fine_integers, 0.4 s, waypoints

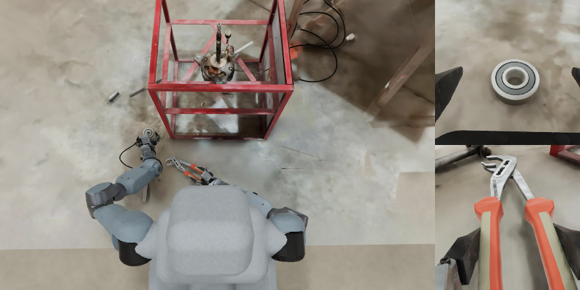R 336 106 39, 51 73 -46, 82 -58 -1, 70. L 567 388 68, 82 26 -50, 30 -95 0, 100. Camera 29 -9 1514, 31 -1 -95, -1 -100 1
33629,10607,3945,-20752,-10685,-12534,6960,56745,38804,6831,-25705,-3894,-14763,10040

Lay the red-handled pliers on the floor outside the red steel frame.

33892,10820,2638,-20674,-10680,-12627,2860,56747,38834,6841,-25722,-3874,-14766,10140
